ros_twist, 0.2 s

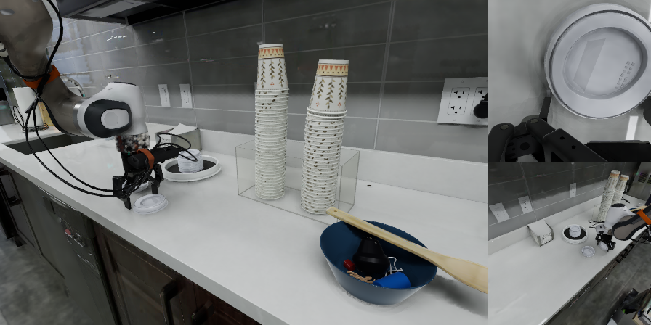R 485 94 2, -2 1 -100, -100 -4 2, 88. Camera 130 -571 358, 75 57 -34, 59 -80 -5

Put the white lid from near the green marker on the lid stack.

twist: {linear: {x: 0.001, y: -0.025, z: 0.000}, angular: {x: 0.02, y: 0.01, z: 0.01}}
gripper: {position: 0.088}
